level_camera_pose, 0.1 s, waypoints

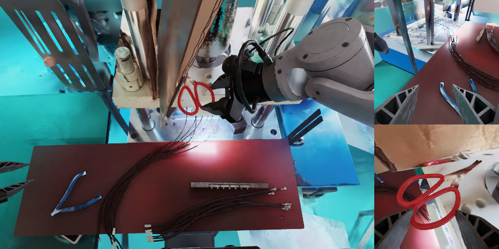R 47 428 272, -64 72 25, 36 0 93, 51. L -396 566 135, 74 50 44, 52 -1 -86, 45. Camera 692, 0 90 43, 100 0 0
R512607318436572525536500593051 L401642284574550544552499414045

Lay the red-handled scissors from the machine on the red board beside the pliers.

R512606318435572525536500593011 L401641284574550544551500414045
